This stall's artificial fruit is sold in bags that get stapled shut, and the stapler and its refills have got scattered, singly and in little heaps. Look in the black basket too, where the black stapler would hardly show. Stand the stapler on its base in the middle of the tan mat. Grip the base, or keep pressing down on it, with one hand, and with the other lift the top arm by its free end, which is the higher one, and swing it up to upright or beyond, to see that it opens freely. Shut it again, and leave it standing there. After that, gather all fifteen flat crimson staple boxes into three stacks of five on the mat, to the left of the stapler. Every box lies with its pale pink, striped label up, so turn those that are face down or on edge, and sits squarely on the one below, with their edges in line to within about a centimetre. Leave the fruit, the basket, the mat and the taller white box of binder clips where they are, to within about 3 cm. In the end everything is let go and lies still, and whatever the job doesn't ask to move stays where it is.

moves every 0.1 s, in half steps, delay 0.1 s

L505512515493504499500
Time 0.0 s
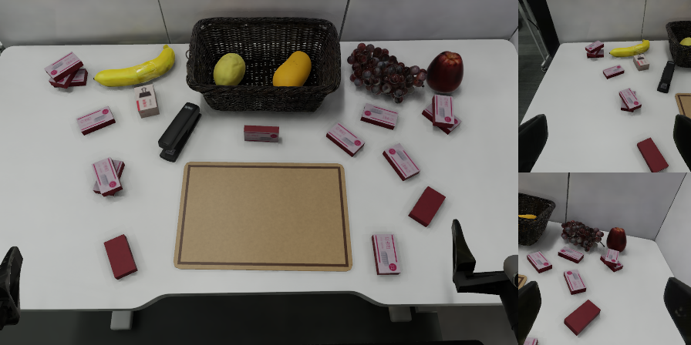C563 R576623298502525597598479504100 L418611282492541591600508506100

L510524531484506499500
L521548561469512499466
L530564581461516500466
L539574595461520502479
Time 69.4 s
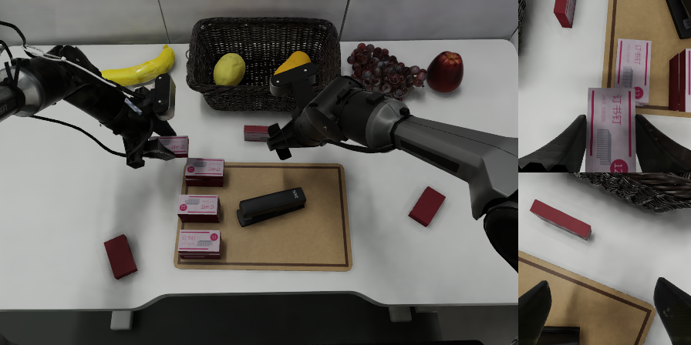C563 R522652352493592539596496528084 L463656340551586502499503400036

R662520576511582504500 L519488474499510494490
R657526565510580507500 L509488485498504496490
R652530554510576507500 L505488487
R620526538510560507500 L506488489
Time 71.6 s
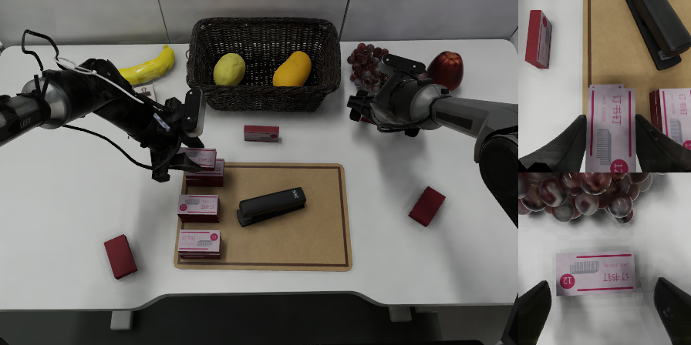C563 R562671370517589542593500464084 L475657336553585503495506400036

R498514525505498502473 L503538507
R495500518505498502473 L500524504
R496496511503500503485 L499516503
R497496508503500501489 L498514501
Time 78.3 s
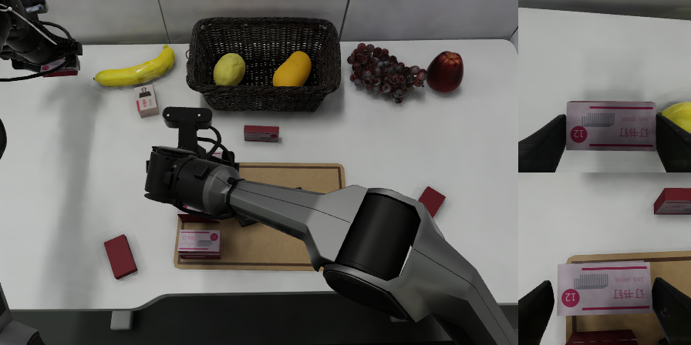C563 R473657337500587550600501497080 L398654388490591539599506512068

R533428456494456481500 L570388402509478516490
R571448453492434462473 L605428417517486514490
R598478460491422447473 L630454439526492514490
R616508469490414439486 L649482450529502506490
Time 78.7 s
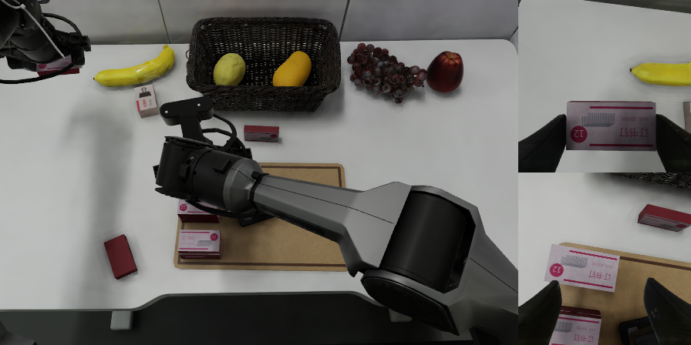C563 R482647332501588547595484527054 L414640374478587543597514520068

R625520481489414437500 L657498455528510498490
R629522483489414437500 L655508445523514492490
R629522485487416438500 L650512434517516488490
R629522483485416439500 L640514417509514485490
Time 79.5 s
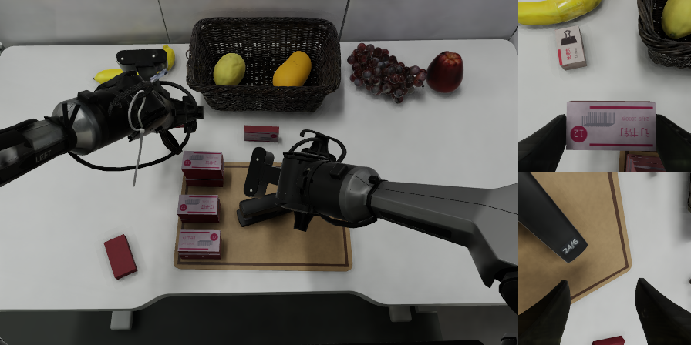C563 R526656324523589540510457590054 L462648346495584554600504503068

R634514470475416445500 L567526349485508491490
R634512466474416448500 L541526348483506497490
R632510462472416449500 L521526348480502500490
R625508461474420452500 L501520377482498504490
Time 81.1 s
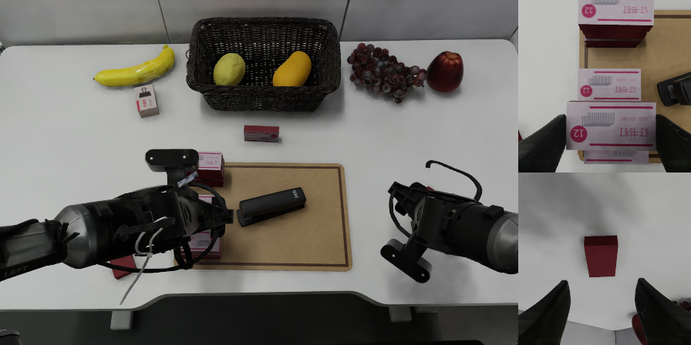C563 R568659311532585542422499562054 L472654309500591542600501497068

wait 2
R506522508 L499504518
R514542516500502500500 L499508538
R521566526 L503522549498502501490
R521578532 L507538554
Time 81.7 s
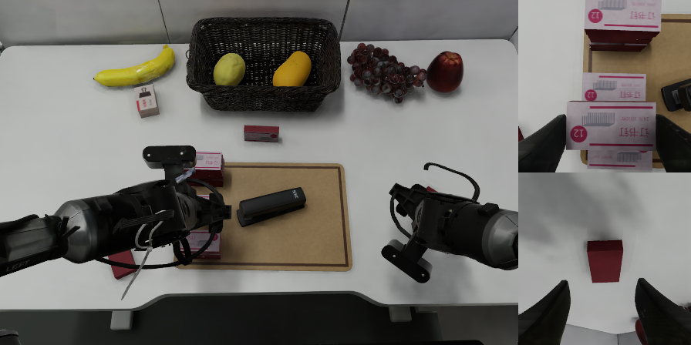C563 R570664312533585541423500563054 L470655313498591541600502499068

R517566527 L509542540
R513550523 L510540526
R506528513502500499471 L509524516
R503516507500500500472 L507514510
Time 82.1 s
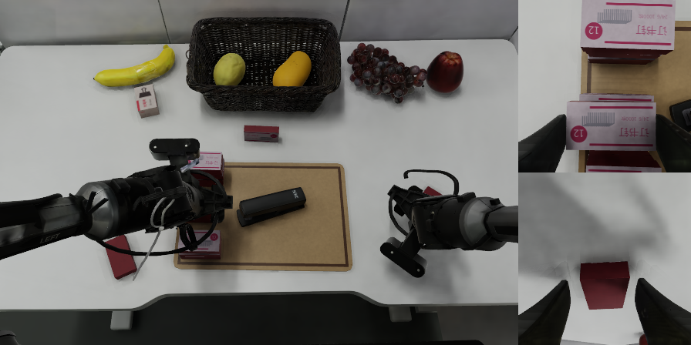C563 R572673316532585541422499563041 L471661317499592540600502498068

R501508502500500500484 L503510507
R502506499499500498489 L502510505
R502506499499500498489 L502510505
R502506499499500498489 L502506504
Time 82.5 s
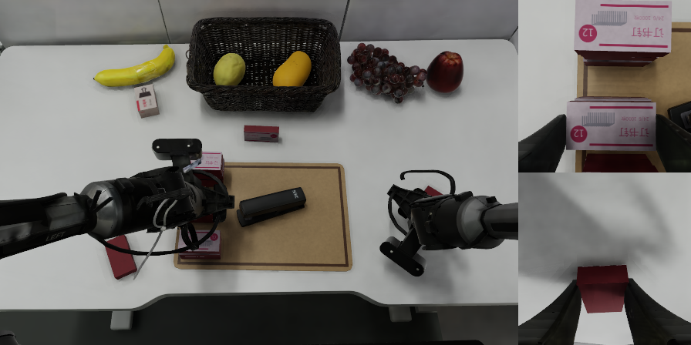C563 R572673316532585542422498563036 L471661317499591541600502497068

R502506499 L501504502
R502506499
R500490500
R500474500
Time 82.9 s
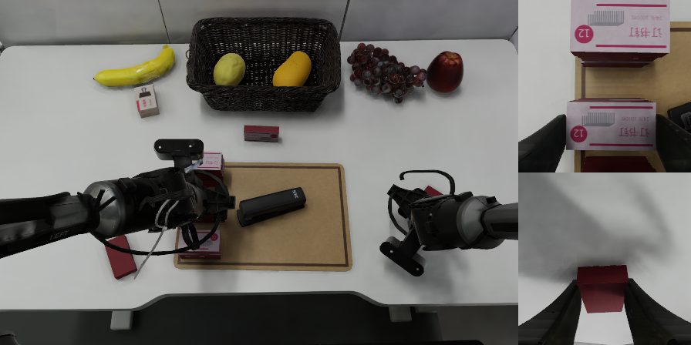C563 R572673316532585542422498563036 L472662318499591541600502497068

R466444502508500523490 L500500500500498500514
R430418510521502546490 L500500500500498500513
R394406513530502570490 L500484500500498500509
R374404513534500585490 L499468498
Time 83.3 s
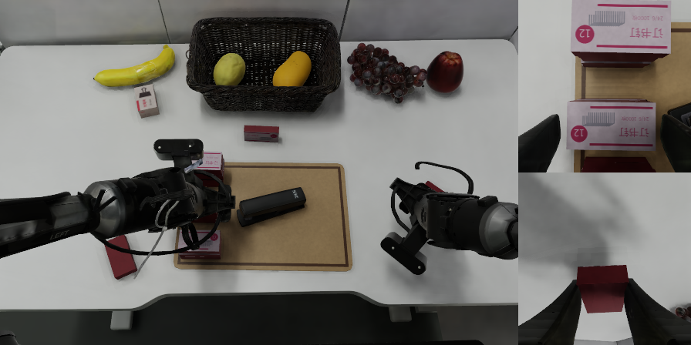C563 R565663317517586548426479564036 L472662318499591541600502497079

R367400508535496592490 L516436493495494485500
R368396500533494593490 L534406489492488468500
R377384495532494591490 L559388480487482447481
R386374490531492592490 L575384472480480432481
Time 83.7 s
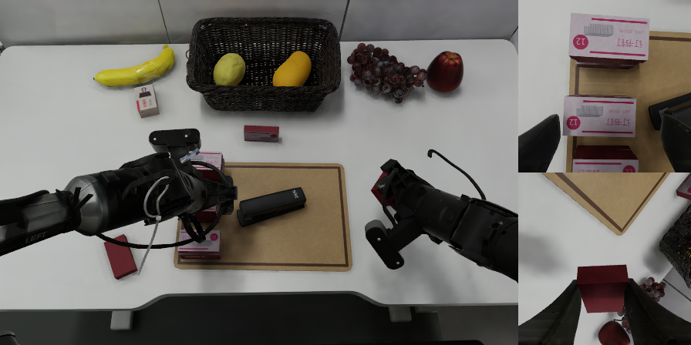C563 R544647317476573564447435555036 L476651317509592538599489503071

R396364484527488593490 L579384466477482425490
R400360473522482593490 L581382465475484421500
R413356463522480591490 L580376468478490422500
R424350458520480592490 L579370471480494421500
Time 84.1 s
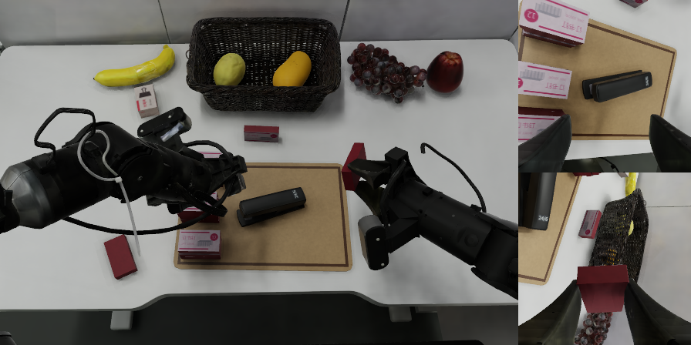C563 R528626314441543569482410540036 L489634312542586529585452519061

R439354453515480590490 L579362475484498422500
R451360450513480586490 L579356480486500421500
R464388455508482571490 L573356487491500423500
R476410462506484557490 L566360490494498428500
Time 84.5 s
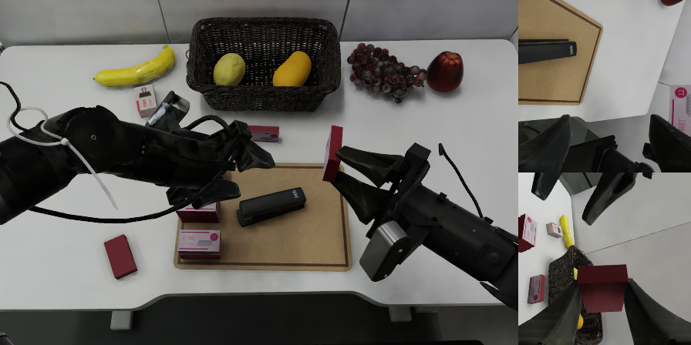C563 R520605307424507564520408534036 L501615309573564524558424528061

R488444479503490536490 L548382496498498442500
R494466487503494521490 L534402498499498454500
R497480493502496510490 L519434498502500471500
R498486495501498506490 L510454498505500482500
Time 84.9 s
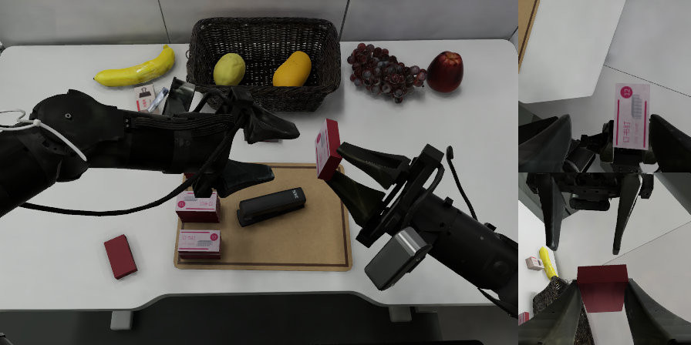C563 R519600304421496562530411533036 L508602309586545524537413533061

R498486496501498506490 L505466496507502490500
R498486496501498506490 L504472494506502493500
R499488498 L503474497504502494500
R499490498 L503474497504502494500
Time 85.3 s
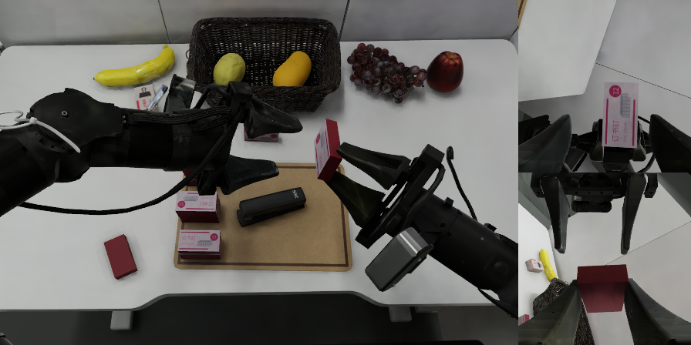C563 R518599304421495561531411534036 L508601310587543524535412532061

R499492498 L503478497505502496500
R500494500 L501486497
R500496500 L501494497
hold
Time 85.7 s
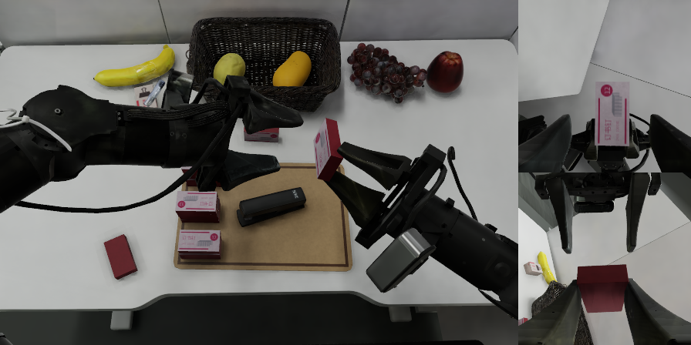C563 R518598303421494561532412534036 L508598310588541525533411530061

hold
hold
L518506505
L536514508502502499500
L558524516
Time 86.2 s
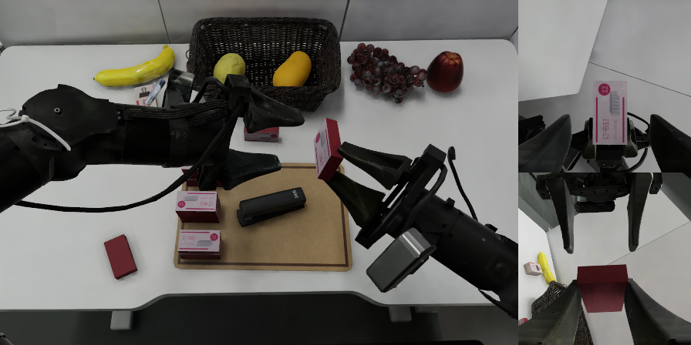C563 R518598303421494561532412534036 L510598309588540525533410529061

L569536521501502502500
L560536521
L547530516
L527522512
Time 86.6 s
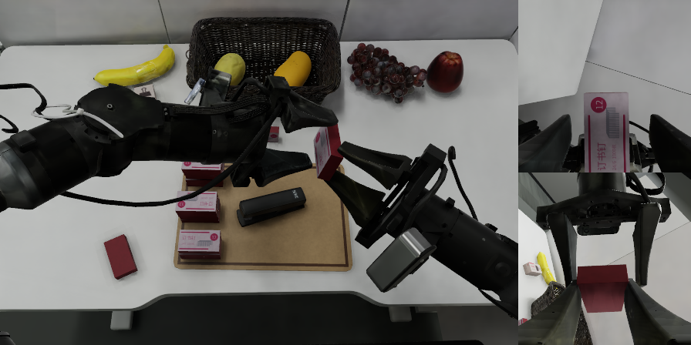C563 R518598304421494561532412534036 L519601312589540524533410528061

L514516507
L508514503499500503463
L505514502499500503463
L505514502499500503477
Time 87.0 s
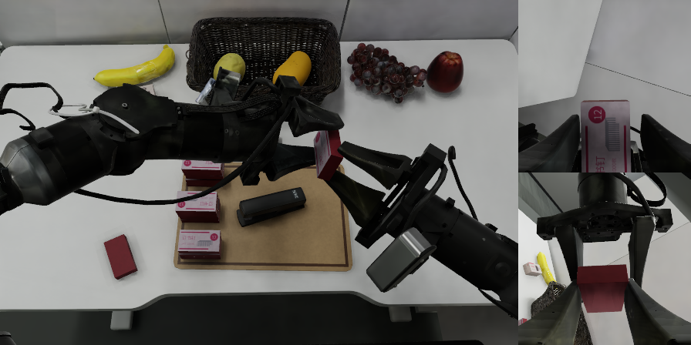C563 R519597304421493561533412533036 L521602313589540524533410528036

R497506499 L505512502498500501489
R498504501 L505512502498500501489
R497504499 L505512502499500503489
R497504499 L504510500
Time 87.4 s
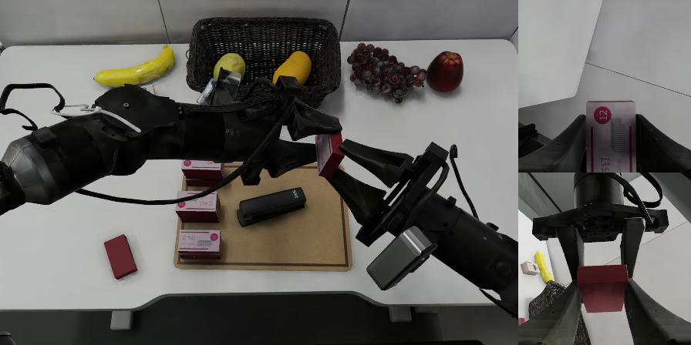C563 R519598304421494562533411533036 L521602313589540524533410528036

R497502499 L504508498
R497502497500498500519 L504508498
R497502497500498500519 L502508499
R497502499500498500513 L502506499
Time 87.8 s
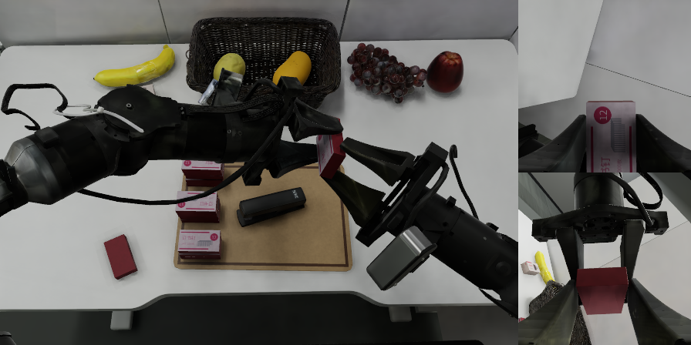C563 R518597304421494561533412533053 L522604313588541524534410528036

hold
L496496502
L498496501
R513504494 L480492496
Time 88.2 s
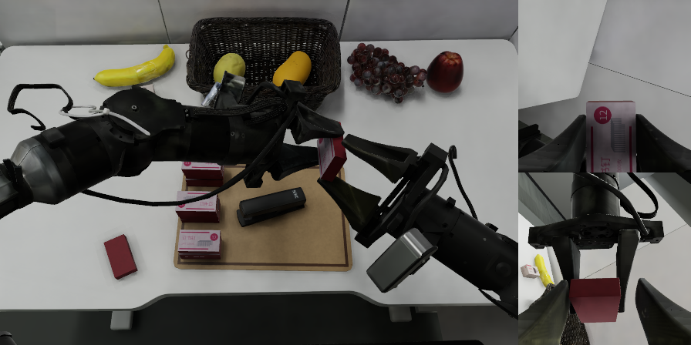C563 R518597303421493560533411533054 L522604313588541523534410529036

R527504488 L464488492503502501490
R556520497487518501500 L450516477523518516490
R578532506478532505500 L446546463542534529490
R585550538460548509500 L446582459559550543490
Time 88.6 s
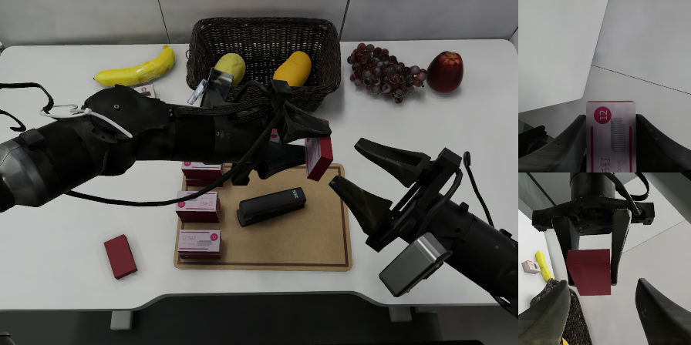C563 R525598302424494565536413534054 L516606312587545523541411518036

R585564562446558511500 L443600462569558550490
R584566578431562518500 L434604471571562551490
R582564579423562524500 L426604477571562549490
R583566566420560527500 L417602481566566549490
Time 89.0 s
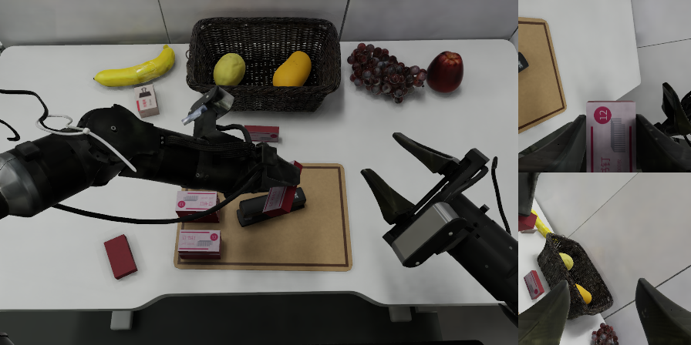C563 R538607314448513585556430545054 L506623307578561515562428469036

R584572550417560529500 L413600482564568550490
R579590519410554530500 L408594482561572547490
R576600494406550530500 L406592481556574547490
R559598466410542530500 L403586480552580547490
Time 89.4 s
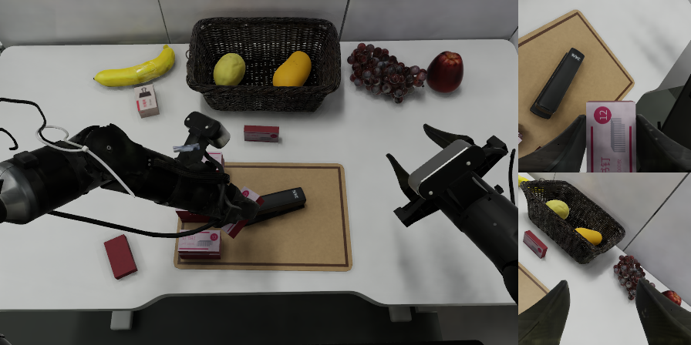C563 R551618321471547584580464548054 L491638305565576511555463425036

R542590448415532530500 L402582478547584547490
R518566443434518528500 L407574479541584541490
R504546450449510523500 L413568478533582540490
R499526468471504513500 L430554481523566531490
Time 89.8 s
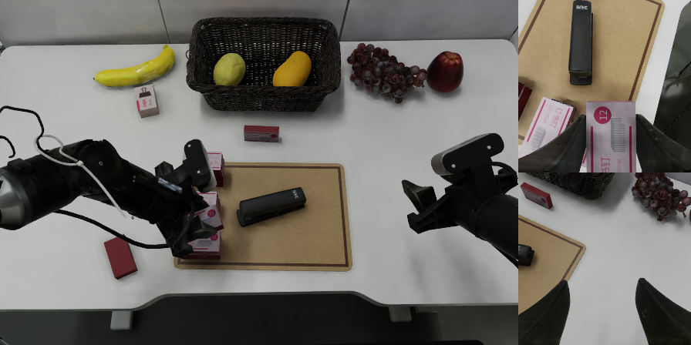C563 R557631314474572564591496541054 L477649304550587507519496402036

R496512482485500507500 L446542483513552525490
R497504493494498501500 L467528484504530514490
R498502495 L481518487499514507490
R498502496 L489514485495504504490
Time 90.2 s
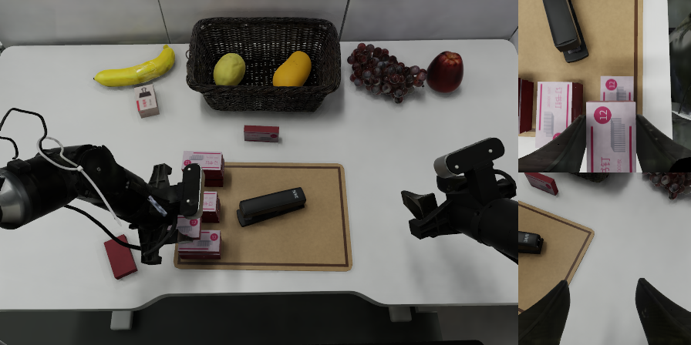C563 R557632313472574561591501541054 L471653304542590504497506400036

R498502495 L492512486493502503490
R498502496 L492512486493500503490
L492510486493500503490
L492508488495500502490
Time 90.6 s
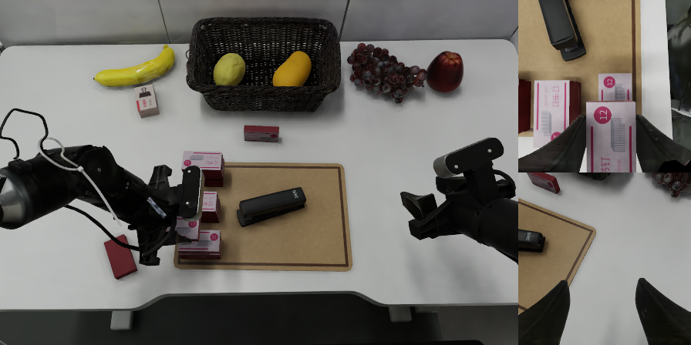C563 R556632312472575559591501541054 L471654303542591503496505400036

L496506491
L498504496
hold
hold
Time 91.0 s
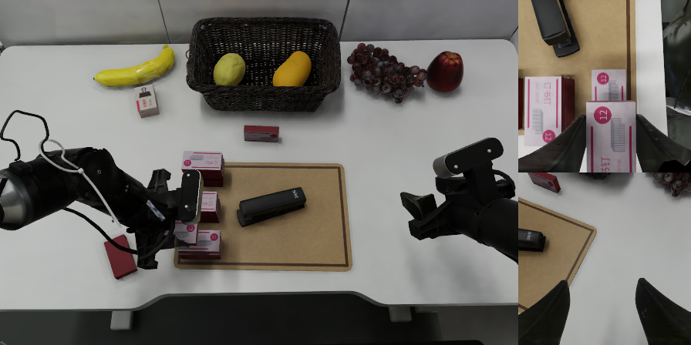C563 R556632312472575559591501541054 L470654302541591501496503400036

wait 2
L516504501
L533508500
L546522503501500502490
L552534509501498502490
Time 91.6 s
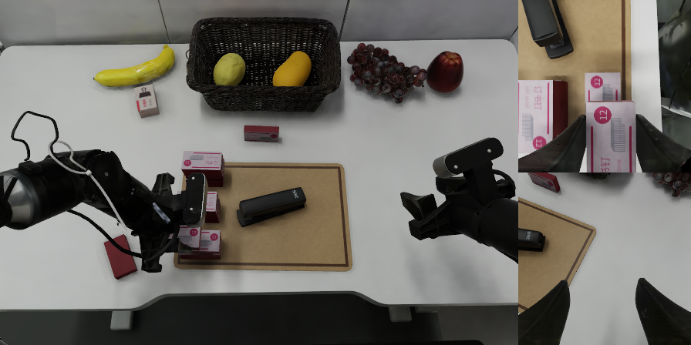C563 R556632312472575559591501542054 L473657300540592498496500400036

L539536513
L524532513505500498490
L515514513507500497490
L510506508505502498490
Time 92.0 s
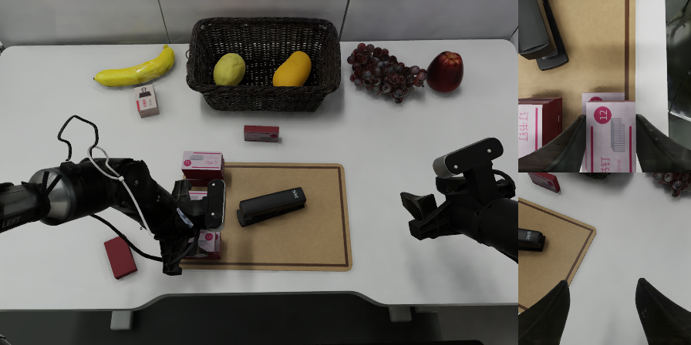C563 R556632312472575559591501542054 L476663301538592498497499400036

L509500505
L509498505
L509498505
L509498505
L507498506504500498514
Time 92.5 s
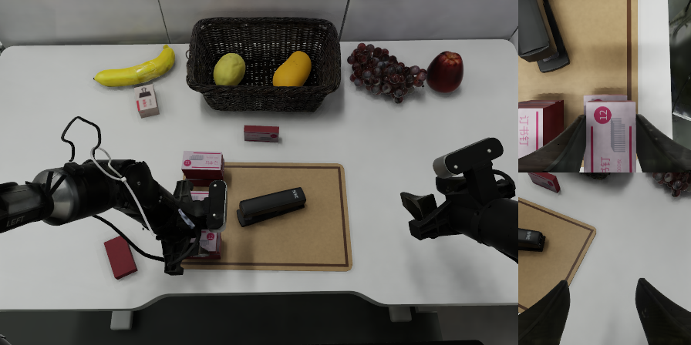C563 R556632312472575559591501542054 L477663301538592499496500400036

L506498504504500498513
L504498505501498497509
hold
hold
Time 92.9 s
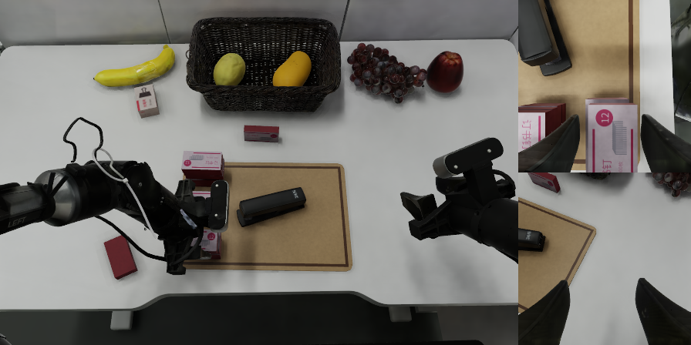C563 R556632312472575559591501542054 L478663302539592499496501400048

hold
L498484501
L498468501
L504448518499484503500
L509436533498468505500
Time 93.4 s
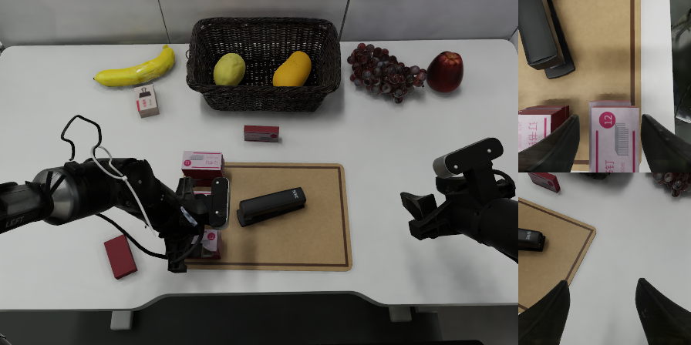C563 R556632312472575559591501542054 L479660303540592501499501400048

L517444556499446507536
L522458567499432507536
L521470576501424506522
L521480580503420507500
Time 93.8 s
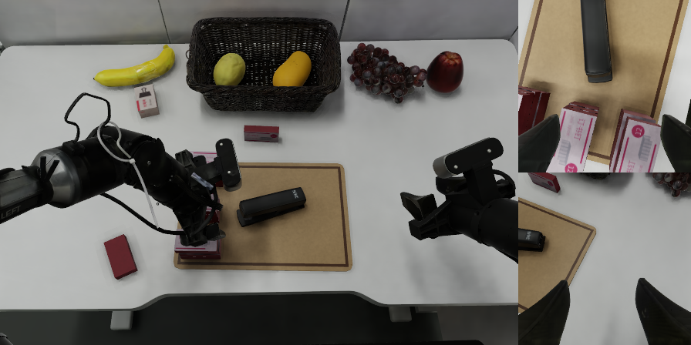C563 R556632312472575559591501542054 L482651314535593514532502405083

L521486580504420505500
L522488582508420503500
L525494585511422500500
L528498586514422496500
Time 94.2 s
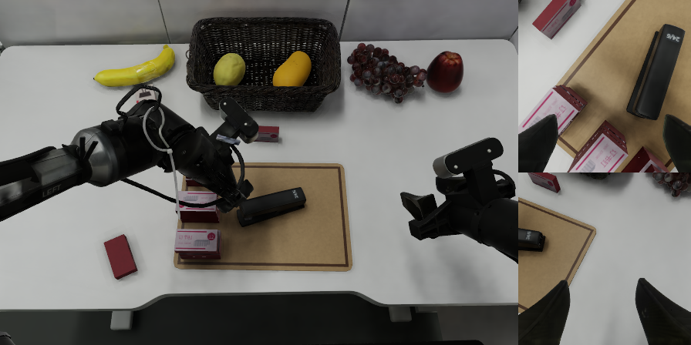C563 R556632312472575559591501542054 L487650328523592530570506429083

L533508588515422493500
L538516588515420489500
L539530581516426486500
L540538574516430486500
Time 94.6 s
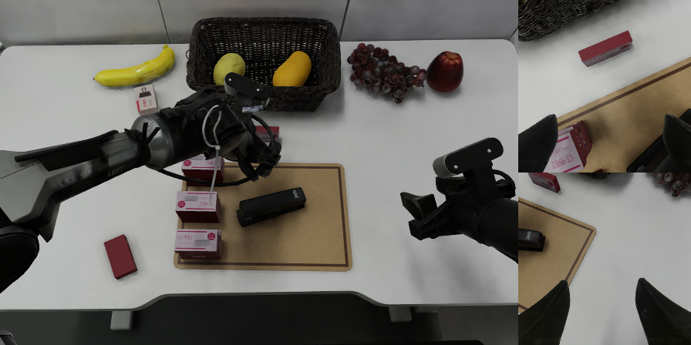C563 R556632312472575559591501542054 L494653342511589545594506465083

L532536556513446490500
L523530542510460493500
L511514524507478497500
L503502512504490500500
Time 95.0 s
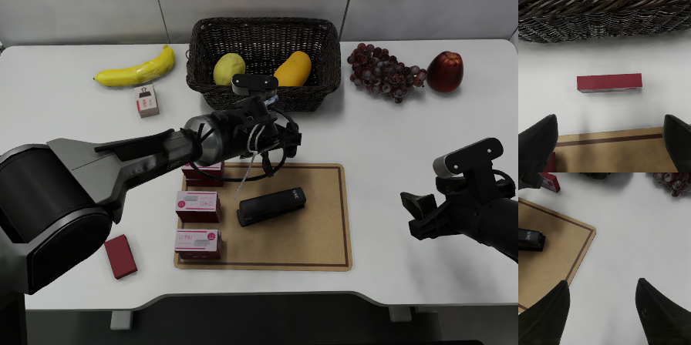C563 R556632312472575559591501542054 L499660349503586551600502490083

L498494505
L497492503
L498494501
L496494502
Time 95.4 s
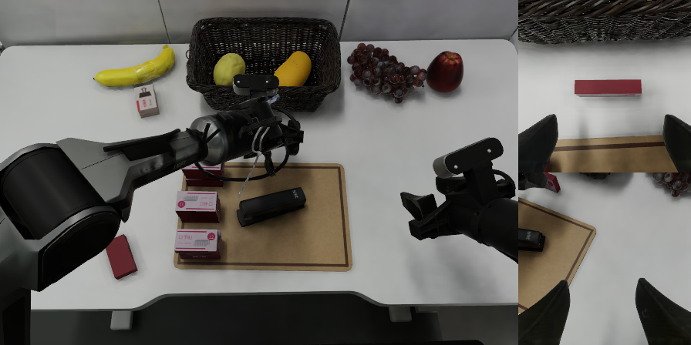C563 R556632312472575559591501542054 L499660350503585552600502492083

L498494501
L498494501
L500496500
L501496502
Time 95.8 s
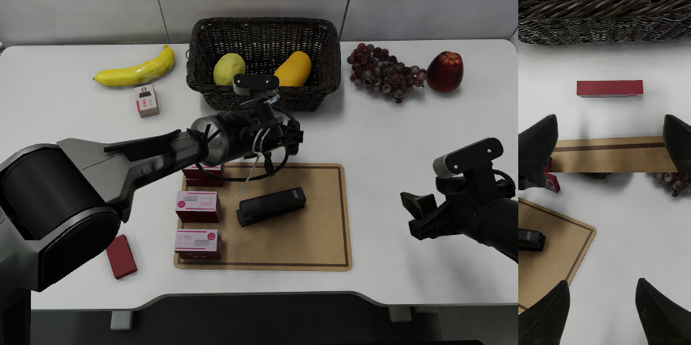C563 R556632312472575559591501542054 L499660350502585553600503492083

L501496502
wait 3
L499518512
L500538524501498497500
L499566536
L499584542
L499574538
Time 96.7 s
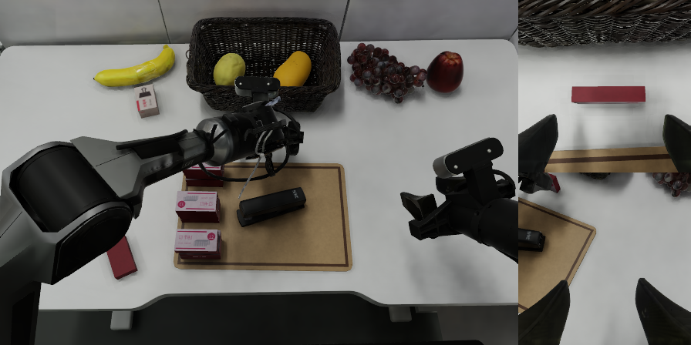C563 R556632312472575559591501542054 L499667354501585553600503492083

L501556530
L502530519501500497473
L503516512501500497473
L501508508501500497485
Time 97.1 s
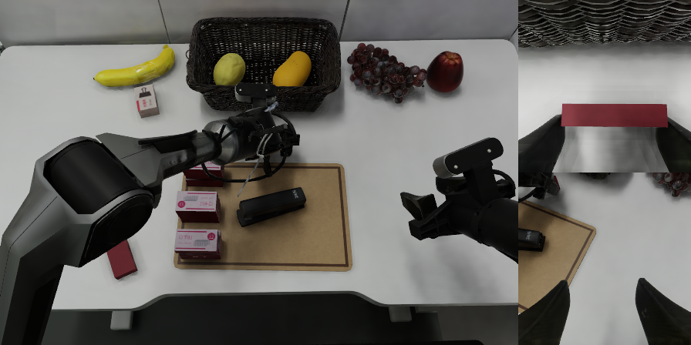C563 R556632312472575559591501542054 L499673357501585553600503493067

L501508506501500497489
L500508504501500497489
L500508504499500498489
L499508503
